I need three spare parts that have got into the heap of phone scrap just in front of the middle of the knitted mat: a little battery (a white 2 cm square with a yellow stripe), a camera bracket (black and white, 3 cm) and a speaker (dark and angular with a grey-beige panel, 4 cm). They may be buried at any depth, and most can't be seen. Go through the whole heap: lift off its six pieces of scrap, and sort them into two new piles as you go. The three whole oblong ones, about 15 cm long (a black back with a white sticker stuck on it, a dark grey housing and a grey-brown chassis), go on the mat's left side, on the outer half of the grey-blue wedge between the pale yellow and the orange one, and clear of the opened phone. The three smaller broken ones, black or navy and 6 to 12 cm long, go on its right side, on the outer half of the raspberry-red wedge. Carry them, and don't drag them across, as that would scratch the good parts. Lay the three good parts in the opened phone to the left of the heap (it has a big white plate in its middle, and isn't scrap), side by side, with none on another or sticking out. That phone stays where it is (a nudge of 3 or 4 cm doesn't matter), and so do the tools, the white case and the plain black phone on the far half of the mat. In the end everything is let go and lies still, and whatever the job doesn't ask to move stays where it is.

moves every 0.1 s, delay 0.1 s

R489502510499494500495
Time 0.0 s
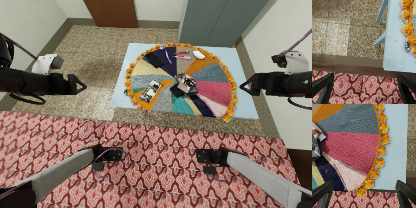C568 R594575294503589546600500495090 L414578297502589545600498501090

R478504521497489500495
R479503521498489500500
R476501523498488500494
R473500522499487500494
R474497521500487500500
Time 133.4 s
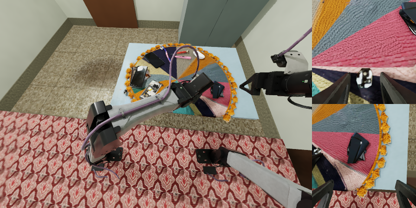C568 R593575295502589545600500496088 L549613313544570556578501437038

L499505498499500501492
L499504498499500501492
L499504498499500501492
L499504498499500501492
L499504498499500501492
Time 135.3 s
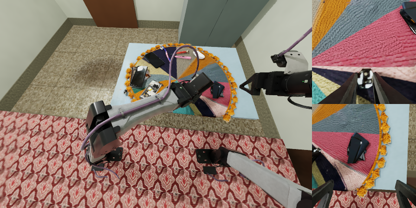C568 R593575295502589545600500496088 L548613312544571555577501437021

L499457500504500492500
L502457502505499491500
L503457502506499491500
L503457503506499491500
L502457504506499491500
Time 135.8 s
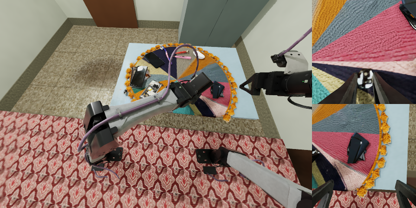C568 R593575295502589545600500496088 L547613311543572554577501436021

L503459505506499491500
L504466504505499492500
L504478504504499494500
L505490504503499496500
L504496504
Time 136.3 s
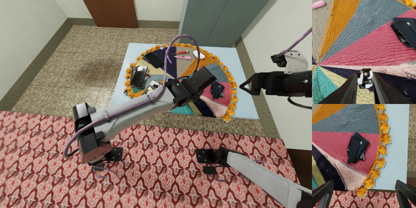C568 R593575295502589545600500496088 L547603312548567556577498437021

L503498504
L501500503
L501501502
hold
L500502500
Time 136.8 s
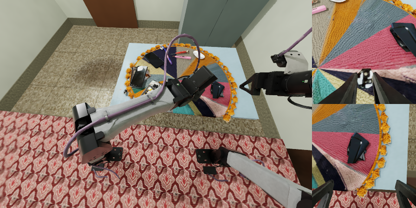C568 R593575295502589545600500496088 L548602312549565558578498437021

L500502500
L500503500
L500502500
L500502500
L500502500
L500502500
L500502500
L487496505499496500500
L474490510499491499500
L474490509499491499500
L462488511499487499500
L456488511499485499500
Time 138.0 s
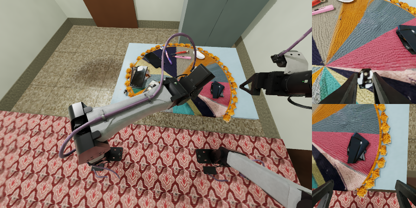C568 R593575295502589545600500496089 L542600316545565562583496444021

L450490511498483499500
L447492512498482499500
L445494511498482500500
L444497510498482500500
L444499507498481501500
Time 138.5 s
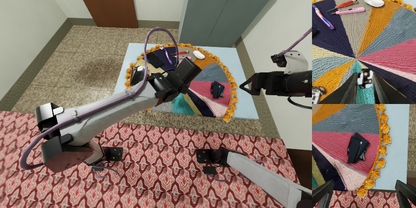C568 R593575295502589545600500496089 L526596320534564569592493461021

L444500506498481501500
L445501504499481501500
L444506503498481501500
L443509502498481502500
L449510501498483502500
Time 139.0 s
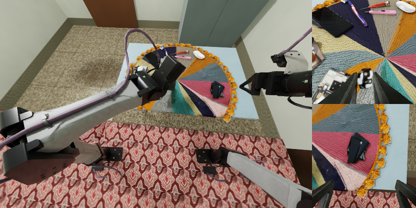C568 R593575295502589545600500496089 L507596323517564575598491485021

L458517500497486504500
L467522499496489506500
L475521498496492506500
L481523497496495507500
L486526497495497507500
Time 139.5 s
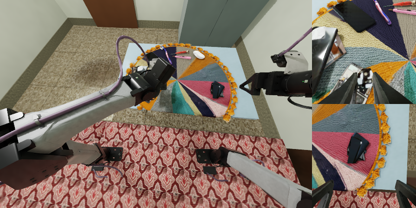C568 R593575295502589545600500496089 L500600324509565575600492495021

L488528497494498508500
L489526498495498507500
L489528498495498508500
L489527498495498508500
L489528498494498508500
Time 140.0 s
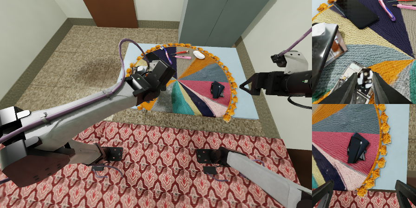C568 R593575295502589545600500496089 L499603324507567574600494496021

L489528497494499508500
L489527497495499507500
L489525497495499507500
L489524497495499507500
L490522497495499506500
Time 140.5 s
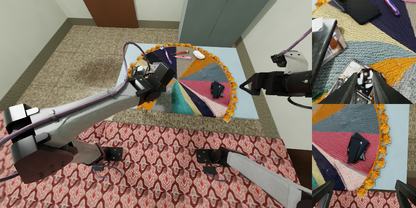C568 R593575295502589545600500496089 L499606324505568573600496496021

L490520497496499506500
L490518497496499506500
L490518497496499506500
L490518497496499506500
L490517497496499505514
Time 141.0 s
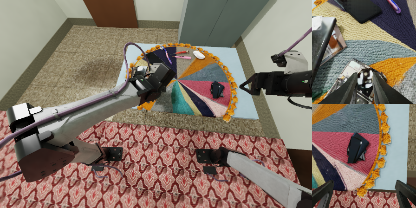C568 R593575295502589545600500496089 L499608324504569572600498496021

L492513497497499504510
L495506498499499503505
hold
hold
hold
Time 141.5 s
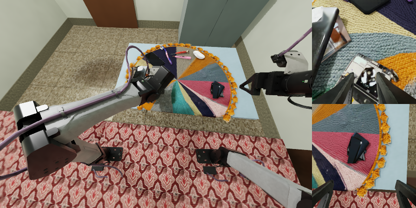C568 R593575295502589545600500496089 L496611323500571570600502498032

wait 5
L500490500501500497500
L500480500503500496500
L498465498505500493500
L496451497507501491500
L484443495507501491518
L473442493506501493518
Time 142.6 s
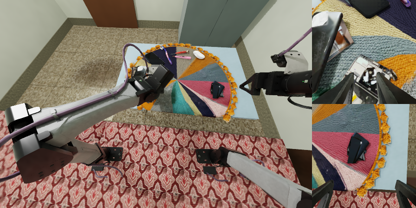C568 R593575295502589545600500496089 L495604323503568573600498498039

L462455492502501497525
L457469489499502500516
L467483489497503502508
L472488486496504502516
L477489487496505502515
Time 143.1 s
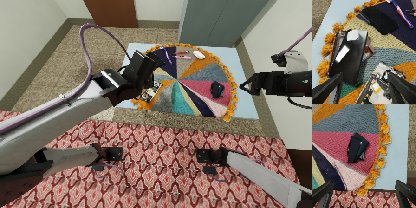C568 R593575295502589545600500496089 L481592321501567574600498501071

L477489486496504501508
L479487488497504501500
L487488490499504499500
L490490491499504499510
L491492491499504499510
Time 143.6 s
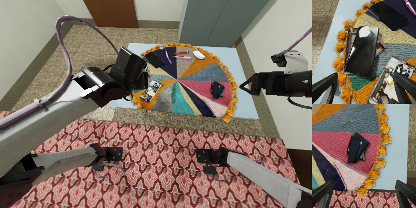C568 R593575295502589545600500496089 L473591318499570572600501500084

L491491492499503499506
L491490492499503498500
L491489492500503498500
L491489492500503498500
L492489493500503498500
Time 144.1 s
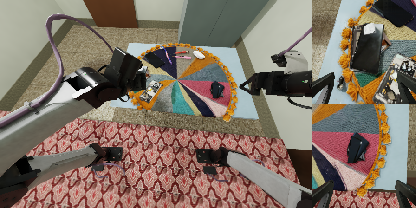C568 R593575295502589545600500496089 L469590316497571570600503500089

L496490494500503498500
L498491495500503497500
L500491496500504497500
L501491496501503497500
L501490497501503497500
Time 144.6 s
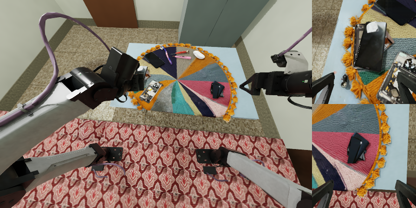C568 R593575295502589545600500496089 L468591315497572569600504500089

L501490497502503497500
L501491497501503497500
L500494498
hold
hold
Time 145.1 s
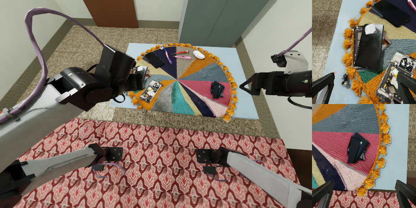C568 R593575295502589545600500496089 L468588314501571570600501497089

hold
hold
hold
hold
hold
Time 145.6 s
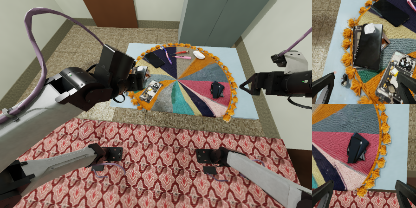C568 R593575295502589545600500496089 L468588314502571570600501497089

hold
hold
hold
hold
hold
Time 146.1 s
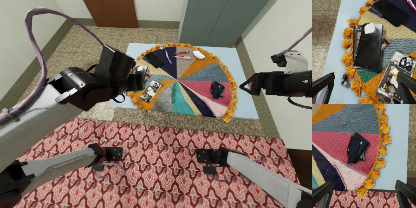C568 R593575295502589545600500496089 L468588314502571570600501497089

hold
hold
hold
hold
hold
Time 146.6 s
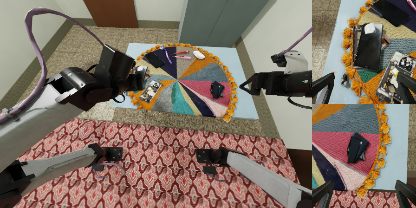C568 R593575295502589545600500496089 L468588314502571570600501497089

done
